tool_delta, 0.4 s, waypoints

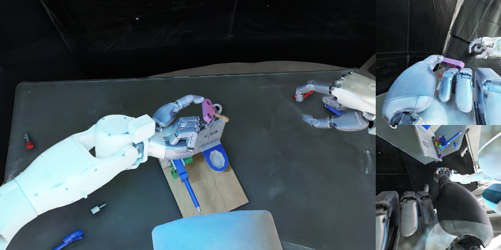R 245 656 271, -71 70 3, 28 33 -90, 29, tips -43 -76 198, -39 -112 197, -20 -77 98, -1 -80 91, 17 -86 81. L 41 682 294, 66 -39 64, 75 44 -50, 15, tips -42 87 192, -43 111 194, -20 75 101, 1 78 94, 18 84 83. Camera 1037, 0 94 33, 100 0 0

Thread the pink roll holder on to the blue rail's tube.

R441471523503524453502t500500500i500500500m500500500r500500500 L500500500500500500485t500499500i500500500r500500500
